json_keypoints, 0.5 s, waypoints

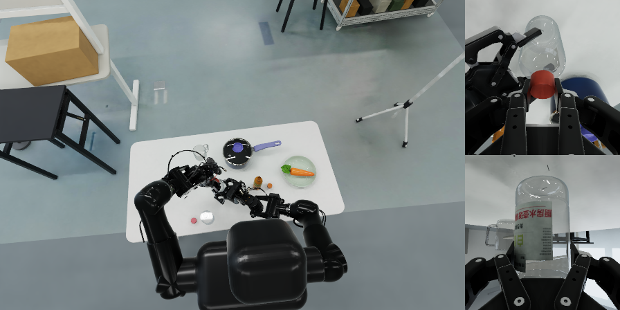R 397 106 82, 57 68 -46, -76 65 1, 68. L 395 103 160, 16 -30 -94, 88 47 0, 31. Camera 46 40 1272, 40 -3 -92, -9 -100 -1
{"right": {"points": [328.5, 24.9, 138.0, 430.7, 77.6, 82.0, 363.3, 134.7, 82.5]}, "left": {"points": [374.8, 139.4, 272.4, 417.1, 115.2, 159.8, 372.0, 90.9, 159.7]}}

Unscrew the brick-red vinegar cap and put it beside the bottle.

{"right": {"points": [328.5, 24.9, 138.0, 415.2, 90.6, 82.1, 378.6, 121.7, 82.4]}, "left": {"points": [361.5, 130.3, 273.4, 399.4, 110.4, 160.8, 386.2, 95.4, 160.8]}}
